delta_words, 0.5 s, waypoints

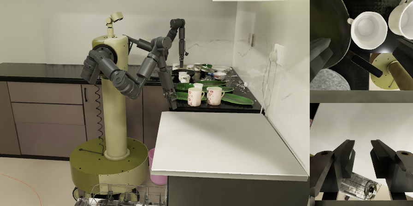R 96 514 1370, 27 96 0, 37 -10 -93, 22. L 214 474 2144, 2 100 -2, -12 -2 -99, 78. Camera 1431, 0 34 94, 100 0 0

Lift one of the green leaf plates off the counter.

R right 34 up 56 away 104 tipaway 11 cw 21 tipright 4 open 1 L right 1 up 1 away 2 tipaway 0
